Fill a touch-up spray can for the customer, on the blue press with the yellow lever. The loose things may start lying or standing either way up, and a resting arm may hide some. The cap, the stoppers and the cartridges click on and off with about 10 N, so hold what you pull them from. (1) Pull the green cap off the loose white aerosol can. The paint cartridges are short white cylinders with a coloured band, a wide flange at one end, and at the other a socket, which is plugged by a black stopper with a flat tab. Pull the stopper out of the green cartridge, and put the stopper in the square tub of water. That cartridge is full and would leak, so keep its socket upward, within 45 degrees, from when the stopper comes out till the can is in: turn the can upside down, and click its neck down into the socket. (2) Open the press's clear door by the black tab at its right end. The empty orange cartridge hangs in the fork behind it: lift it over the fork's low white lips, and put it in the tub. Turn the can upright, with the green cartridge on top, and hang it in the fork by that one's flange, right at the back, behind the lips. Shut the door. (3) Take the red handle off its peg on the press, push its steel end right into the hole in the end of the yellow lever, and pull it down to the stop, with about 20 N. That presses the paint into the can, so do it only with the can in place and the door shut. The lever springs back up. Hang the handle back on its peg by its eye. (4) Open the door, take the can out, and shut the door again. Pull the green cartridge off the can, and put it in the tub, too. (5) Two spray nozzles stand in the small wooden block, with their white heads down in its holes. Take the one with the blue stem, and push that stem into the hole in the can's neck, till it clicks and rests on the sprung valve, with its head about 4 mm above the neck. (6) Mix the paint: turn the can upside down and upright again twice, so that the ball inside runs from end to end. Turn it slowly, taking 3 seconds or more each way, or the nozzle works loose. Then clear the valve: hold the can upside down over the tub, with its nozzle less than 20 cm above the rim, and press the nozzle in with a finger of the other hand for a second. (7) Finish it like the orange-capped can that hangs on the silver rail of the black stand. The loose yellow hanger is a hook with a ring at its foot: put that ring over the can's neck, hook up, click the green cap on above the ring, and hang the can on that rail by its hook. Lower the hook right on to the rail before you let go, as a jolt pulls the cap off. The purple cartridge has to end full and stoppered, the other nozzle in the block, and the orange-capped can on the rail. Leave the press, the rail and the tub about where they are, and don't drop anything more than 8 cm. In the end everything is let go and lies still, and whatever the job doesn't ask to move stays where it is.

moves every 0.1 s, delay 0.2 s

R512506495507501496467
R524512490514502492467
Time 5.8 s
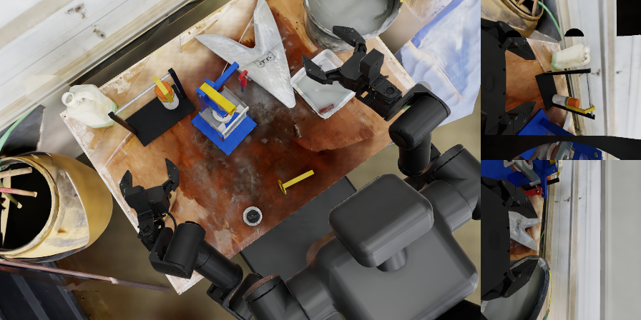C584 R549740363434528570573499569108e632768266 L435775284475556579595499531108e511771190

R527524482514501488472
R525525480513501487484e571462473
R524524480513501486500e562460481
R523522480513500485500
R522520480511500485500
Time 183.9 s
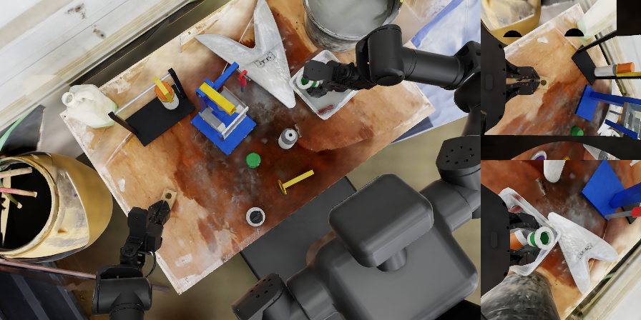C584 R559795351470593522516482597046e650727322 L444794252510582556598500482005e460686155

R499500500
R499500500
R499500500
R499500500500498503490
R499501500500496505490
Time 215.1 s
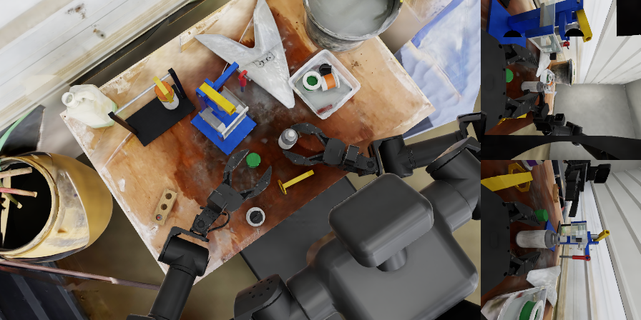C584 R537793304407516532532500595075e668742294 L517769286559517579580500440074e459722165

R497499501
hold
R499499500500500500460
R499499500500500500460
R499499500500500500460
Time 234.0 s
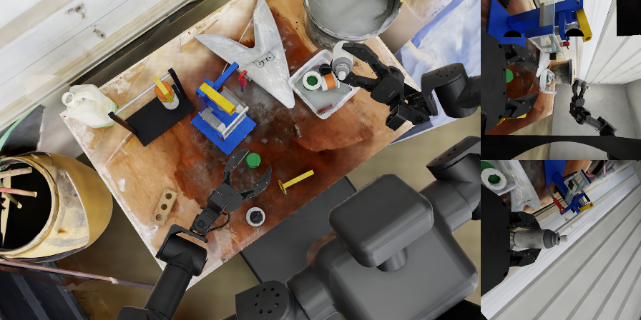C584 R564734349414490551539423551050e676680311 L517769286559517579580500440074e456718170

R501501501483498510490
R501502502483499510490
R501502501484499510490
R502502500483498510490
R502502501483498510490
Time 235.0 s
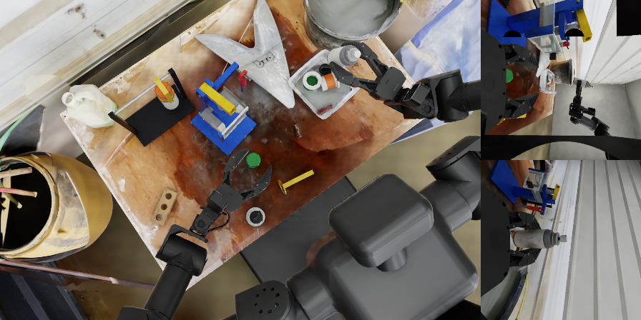C584 R564734349415489551552484584050e676691312 L517769286559517579580500440074e456718170

R500501503495498503490
R498501504502496500490
R498499508505496500490
R497497508506497500490
R497496508506497500490
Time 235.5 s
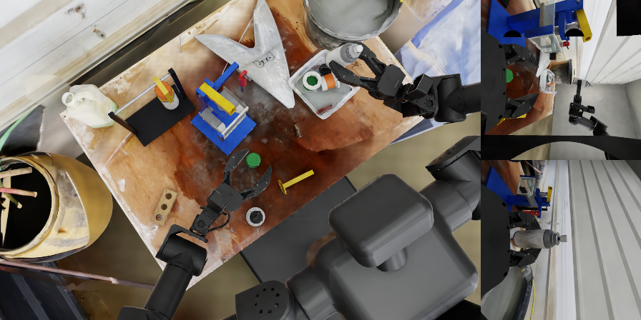C584 R563735350412488547548496588050e676694312 L517769286559517579580500440074e456718170

R496496507506496500490
R497496508506497500490
R497496507505498501490
R499497504
R500497502
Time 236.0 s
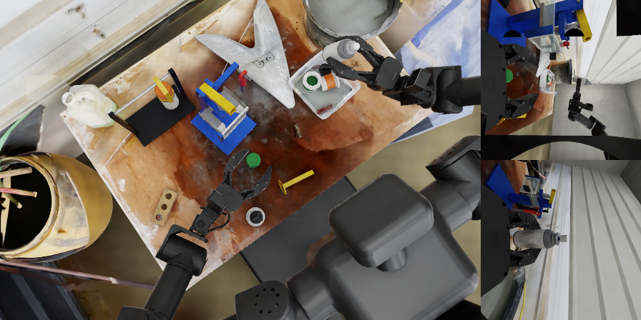C584 R561734353409485540542487590050e676697312 L517769286559517579580500440074e456718170

R500497501
R500497501
R500498501
R500498501
R500498501
R501498501
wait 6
R495498505507496499490
R489497509515492498490
R488495512518493500490
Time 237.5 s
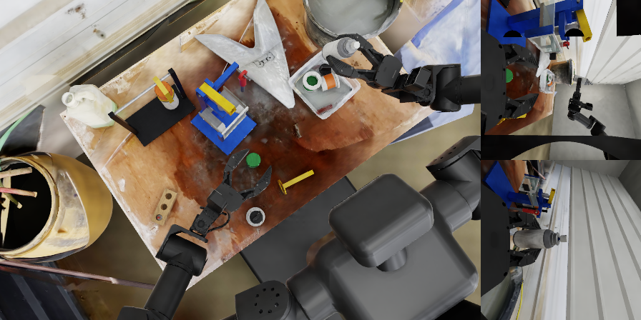C584 R561734353409483537540484590050e676699312 L517769286559517579580500440074e456718170

R488495511518494500490
R487494509518495500490
R487493508519496501490
R487493506519497502490
R488493507519498502490
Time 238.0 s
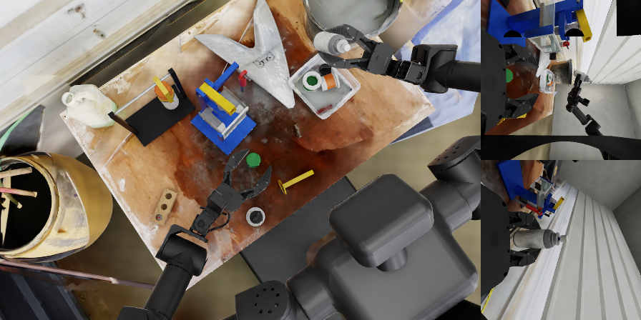C584 R554732357405476518527455585050e672710313 L517769286559517579580500440074e456718170

R488493506520499502490
R488493505520500502490
R489492504519501503490
R489492503519501503490
R489493502519502502490
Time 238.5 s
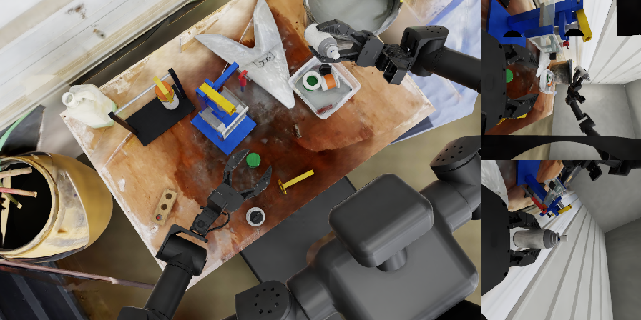C584 R548731358405471505525427564050e665722315 L517769286559517579580500440074e456718170

R490492502518503503490
R491492501518504503490
R491493500519505503490
R492493498519505503490e497510496
R492496497518505502490e499510494
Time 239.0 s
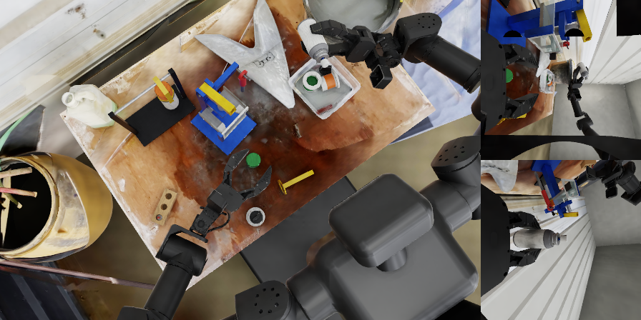C584 R543729357406467497530411533050e660727316 L517769286559517579580500440074e456718170

R494496497517507503490
R494495496517508503490
R495497494517507501490
R496498495517508501490
R497498495517509501490
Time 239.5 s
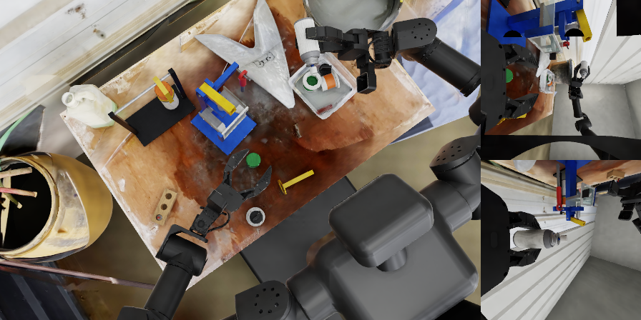C584 R540727356406466497535406498050e661730313 L517769286559517579580500440074e456718170

R498499493516509501490
R499499494516509500490
R499500494515510499490
R500500494515510499490 L499498512496497501460
R501501493515510499490 L498496524492494503460
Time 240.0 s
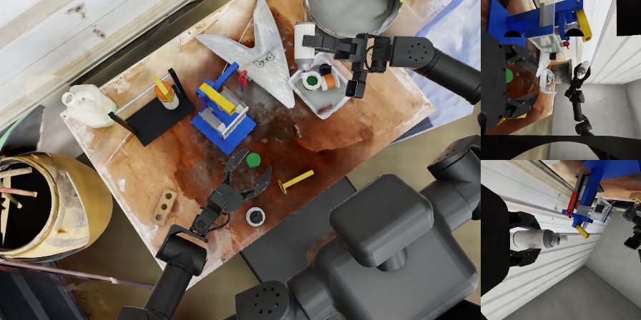C584 R538726354406466502531413463050e666729309 L517769286559517579580500440074e456718170

R502502494515511498490 L504486529493494503460
R503502494514512498490 L510481530493494502460
R503501496508507499490 L510486518497498501464
R503501496507507498490 L513485516499499501476
R504501498512511497490 L515488522497496501492
